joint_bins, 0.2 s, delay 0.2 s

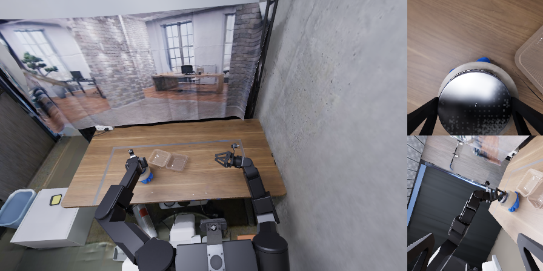R joints -37 19 14 -97 -109 -17 59, 498 -69 294, 27 96 4, 37 -7 -93, 98. L joints 63 -47 -63 66 73 39 -64, 586 447 106, 36 17 -92, 41 -91 0, 84. Camera -73 42 1156, 65 -4 -75, -7 -100 -1

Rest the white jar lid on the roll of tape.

128 128 128 128 128 128 128 255 128 128 128 128 128 128 128 174
